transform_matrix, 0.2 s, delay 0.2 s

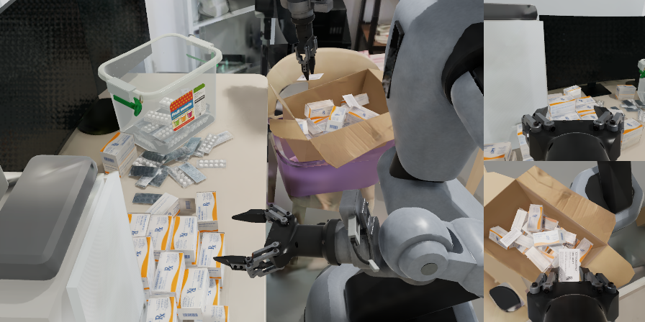R 214 -475 73, -19 10 -98, 43 90 1, 39. L 416 335 238, 92 -26 -29, -27 -96 1, 90. Camera 365 849 847, 4 -76 -65, -100 -4 0
right matrix: -0.885 0.426 -0.188 0.214 0.414 0.905 0.099 -0.475 0.212 0.010 -0.977 0.073; gripper: 0.039
left matrix: 0.285 -0.267 0.921 0.416 -0.070 -0.964 -0.258 0.335 0.956 0.009 -0.294 0.238; gripper: 0.090

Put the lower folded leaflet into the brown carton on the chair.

right matrix: -0.875 0.434 -0.213 0.194 0.415 0.900 0.129 -0.462 0.248 0.025 -0.968 0.074; gripper: 0.034
